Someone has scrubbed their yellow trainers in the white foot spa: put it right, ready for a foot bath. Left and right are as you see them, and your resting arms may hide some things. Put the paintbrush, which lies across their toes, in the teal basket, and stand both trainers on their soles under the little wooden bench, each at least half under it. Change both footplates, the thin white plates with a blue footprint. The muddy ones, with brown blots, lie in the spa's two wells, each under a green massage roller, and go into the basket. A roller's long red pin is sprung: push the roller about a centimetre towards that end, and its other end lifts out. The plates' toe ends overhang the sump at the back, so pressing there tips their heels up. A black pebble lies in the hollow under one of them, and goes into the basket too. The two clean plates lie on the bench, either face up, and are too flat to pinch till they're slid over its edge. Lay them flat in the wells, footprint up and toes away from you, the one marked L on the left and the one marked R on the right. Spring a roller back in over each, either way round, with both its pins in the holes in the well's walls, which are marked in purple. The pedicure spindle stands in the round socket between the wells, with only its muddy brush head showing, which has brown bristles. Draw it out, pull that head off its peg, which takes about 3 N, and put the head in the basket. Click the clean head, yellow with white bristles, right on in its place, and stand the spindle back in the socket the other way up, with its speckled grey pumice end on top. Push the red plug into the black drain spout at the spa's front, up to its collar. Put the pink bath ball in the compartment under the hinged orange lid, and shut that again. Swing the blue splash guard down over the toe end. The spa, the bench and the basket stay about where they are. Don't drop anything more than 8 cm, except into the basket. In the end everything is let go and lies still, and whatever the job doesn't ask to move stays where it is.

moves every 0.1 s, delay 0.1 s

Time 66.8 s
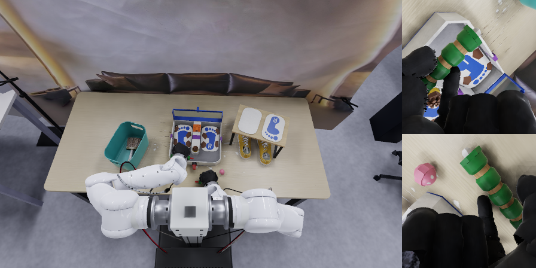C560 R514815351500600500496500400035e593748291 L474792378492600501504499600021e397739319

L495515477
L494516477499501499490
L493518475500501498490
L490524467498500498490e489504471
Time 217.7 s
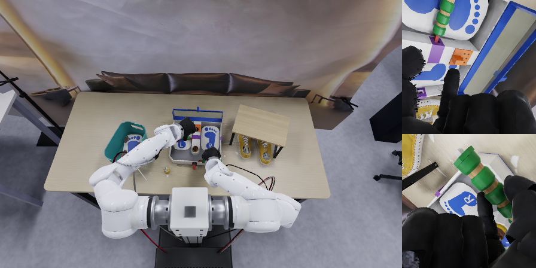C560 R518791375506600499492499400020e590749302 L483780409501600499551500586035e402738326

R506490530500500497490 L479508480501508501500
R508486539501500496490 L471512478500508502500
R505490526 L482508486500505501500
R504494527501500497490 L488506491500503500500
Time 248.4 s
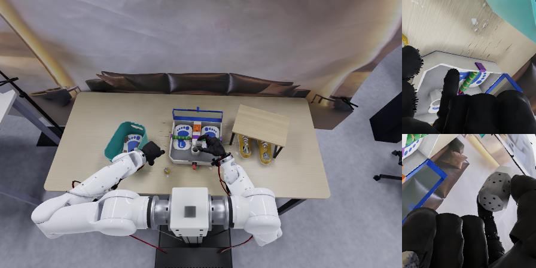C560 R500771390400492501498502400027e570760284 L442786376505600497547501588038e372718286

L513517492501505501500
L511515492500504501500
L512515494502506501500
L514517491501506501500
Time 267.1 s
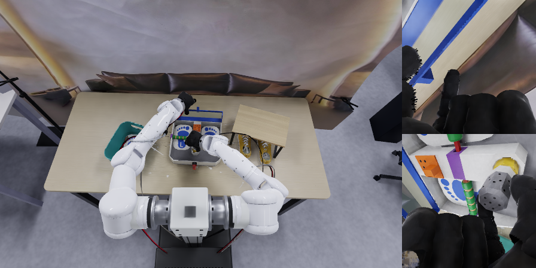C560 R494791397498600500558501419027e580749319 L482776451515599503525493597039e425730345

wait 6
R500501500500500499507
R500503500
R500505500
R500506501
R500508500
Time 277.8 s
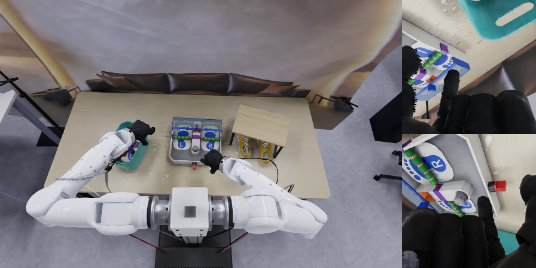C560 R515783364484599493544500410039e607734290 L432764394525597494525500597040e370709294

hold
hold
hold
hold
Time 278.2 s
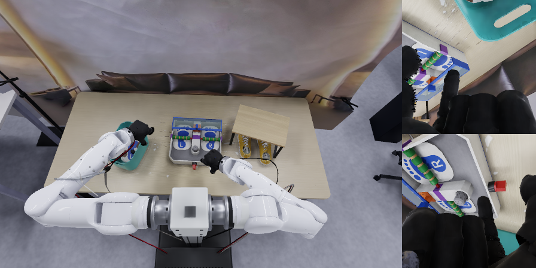C560 R515783364484599493544500410039e607734290 L432764394525597494525500597040e369708293

hold
hold
hold
hold
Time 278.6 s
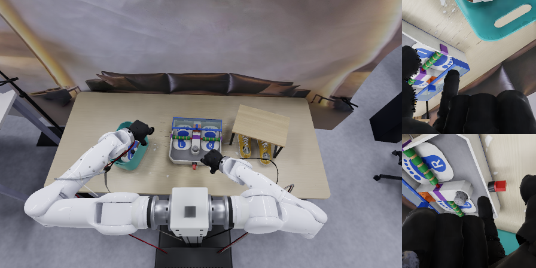C560 R515783364484599493544500410039e607734290 L432763394525597494525500597040e369708293

hold
hold
hold
hold
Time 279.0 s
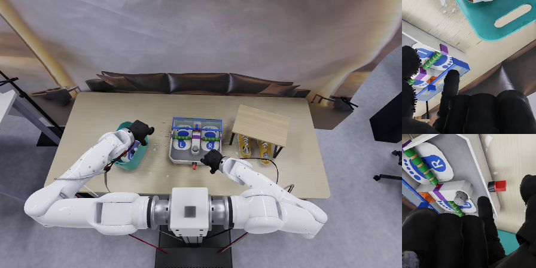C560 R515783364484599493544500410039e607734290 L432763394525597494525500597040e369708293

hold
hold
hold
hold
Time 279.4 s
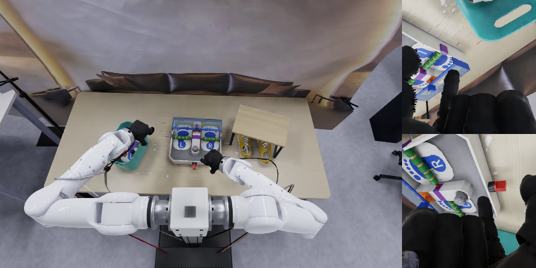C560 R515783364484599493544500410039e607734290 L432763394525597494525500597040e369708293

done
